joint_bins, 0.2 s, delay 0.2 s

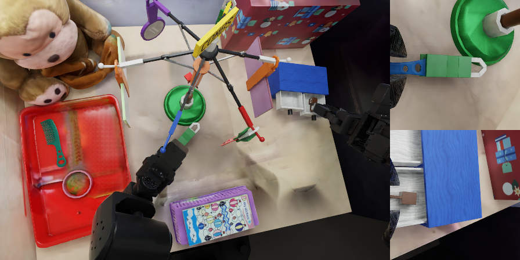R joints 2 -22 -20 -115 -44 74 -20, 455 -429 101, 60 -15 -79, -24 -97 0, 29. L joints 3 23 -26 -124 -12 69 -34, 369 88 43, 37 -42 -83, -75 -66 0, 21. Camera 325 142 731, 16 -19 -97, -15 -97 17

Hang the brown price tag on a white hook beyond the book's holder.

128 128 128 128 129 128 129 84 128 128 128 128 128 128 128 0
